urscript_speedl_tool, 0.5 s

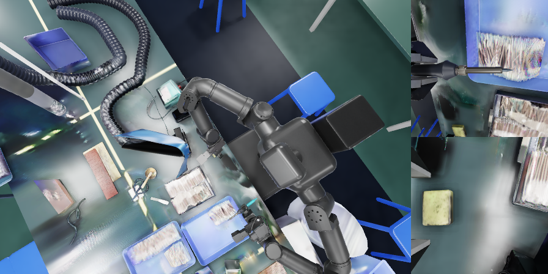R 48 1452 189, -1 100 0, -67 -1 74, 83. L 209 1355 -144, -18 88 43, -55 -45 70, 21. Camera 1505, 0 98 19, 100 0 0

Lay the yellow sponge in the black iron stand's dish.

speedl(in_tool([-0.001, -0.001, 0.037, 0.01, -0.01, 0.00]), a=5) # right
rq_move(85) # right
speedl(in_tool([0.000, 0.000, 0.000, 0.00, 0.00, 0.00]), a=5) # left
rq_move(255) # left
